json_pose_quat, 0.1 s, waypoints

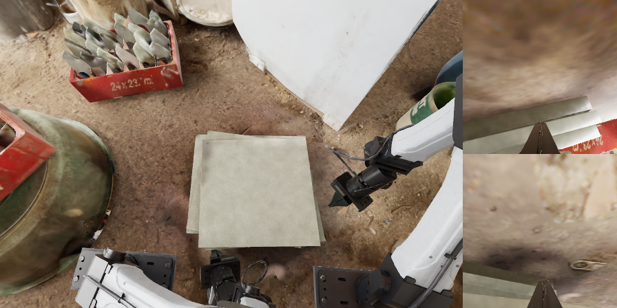R 210 -256 57, -27 36 -89, -80 -60 0, 0. L 49 85 32, 56 34 -76, -23 94 26, 0. Camera 53 11 776, 38 6 -92, 7 -100 -3
{"right": {"position": [0.210, -0.256, 0.057], "rotation": [0.105, -0.869, 0.437, 0.208], "gripper": 0.000}, "left": {"position": [0.049, 0.085, 0.032], "rotation": [0.309, -0.070, 0.935, 0.161], "gripper": 0.000}}

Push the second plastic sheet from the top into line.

{"right": {"position": [0.177, -0.258, 0.057], "rotation": [0.145, -0.776, 0.565, 0.240]}, "left": {"position": [0.090, 0.099, 0.059], "rotation": [0.373, -0.045, 0.912, 0.164]}}
